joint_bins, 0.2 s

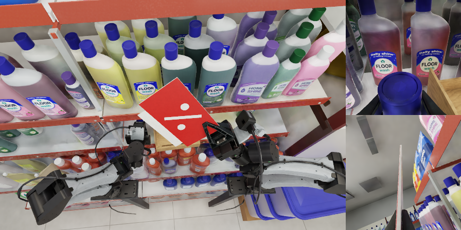R joints 77 51 37 61 6 25, 77 -50 504, 25 64 73, 93 5 -36, 3. L joints -54 55 8 35 -51 -7, 255 181 161, 99 -4 -13, -5 -100 -3, 30. Camera -136 41 959, 48 -1 -88, -3 -100 -1

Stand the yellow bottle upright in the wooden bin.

128 128 128 128 128 128 0 129 126 128 125 130 127 0
